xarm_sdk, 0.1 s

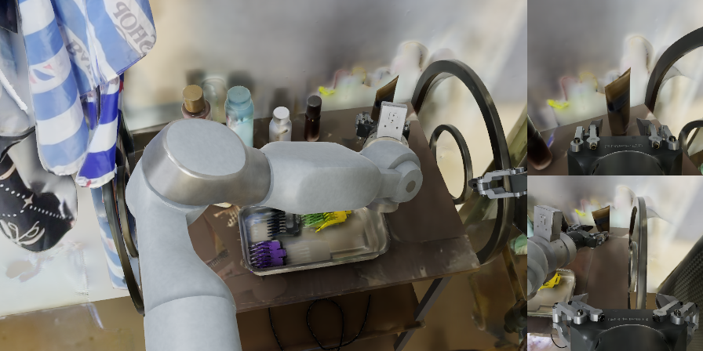R 429 -226 227, 57 8 -82, 13 -99 -1, 102. L 683 -127 77, 80 -26 -54, -30 -95 0, 54. Camera -10 184 957, 55 -6 -84, -11 -99 0
right.set_servo_cartesian([428.8, -226.4, 226.6, -179.6, -35.3, 7.3])
right.set_gripper_position(850)
left.set_servo_cartesian([682.8, -126.6, 76.9, 179.7, -57.4, -17.2])
left.set_gripper_position(453)

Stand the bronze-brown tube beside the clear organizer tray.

left.set_servo_cartesian([689.8, -128.0, 69.4, 180.0, -57.3, -17.4])
left.set_gripper_position(443)
